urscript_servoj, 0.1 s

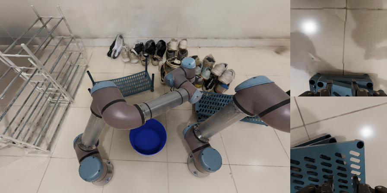R joints 15 -67 81 -89 -89 -142, 288 -839 182, -4 25 -97, -92 36 13, 35. L joints 28 -56 69 -112 -103 31, 421 -319 184, -13 -25 -96, 99 -8 -11, 36. Camera -96 24 1000, 56 -2 -83, -7 -100 -2
servoj([0.2689, -1.1685, 1.4050, -1.5564, -1.5515, -2.4798]) # right
rq_move(152) # right
servoj([0.4847, -0.9711, 1.2028, -1.9605, -1.7978, 0.5479]) # left
rq_move(152) # left

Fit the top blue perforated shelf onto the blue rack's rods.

servoj([0.2106, -1.0040, 1.1949, -1.5339, -1.4639, -2.6665]) # right
rq_move(153) # right
servoj([0.4650, -0.8454, 1.0433, -1.9585, -1.7347, 0.7179]) # left
